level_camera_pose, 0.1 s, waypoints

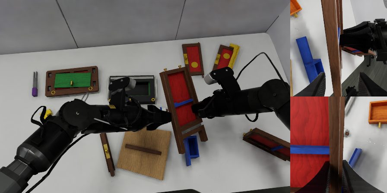R 153 586 203, -57 81 18, 77 44 46, 14. L 39 516 154, 80 57 19, 60 -77 -21, 39. Camera 760, 0 93 37, 100 -1 0
R538646301443581518577544546014 L510629288580557519560423479039

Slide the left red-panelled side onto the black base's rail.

R536642301440577521574545550000 L510629288580557519560423478039
